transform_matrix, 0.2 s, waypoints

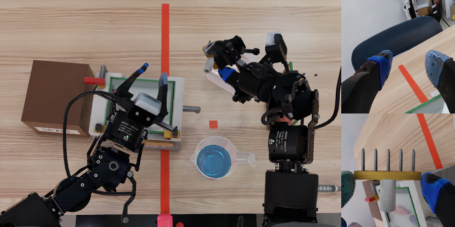R 373 -103 190, 61 55 -57, -34 -47 -82, 62. L 334 14 224, 91 -41 2, -37 -86 -36, 33. Camera 44 -13 896, 29 0 -96, -1 -100 0
right matrix: 0.717 -0.337 0.610 0.373 -0.689 -0.471 0.550 -0.103 0.102 -0.815 -0.570 0.190; gripper: 0.062
left matrix: -0.166 -0.370 0.914 0.334 -0.322 -0.855 -0.405 0.014 0.932 -0.362 0.023 0.224; gripper: 0.033

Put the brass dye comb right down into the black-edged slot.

right matrix: 0.701 -0.301 0.647 0.388 -0.707 -0.411 0.575 -0.076 0.093 -0.860 -0.501 0.205; gripper: 0.051
left matrix: -0.174 -0.355 0.918 0.335 -0.314 -0.864 -0.394 0.015 0.933 -0.357 0.038 0.222; gripper: 0.034
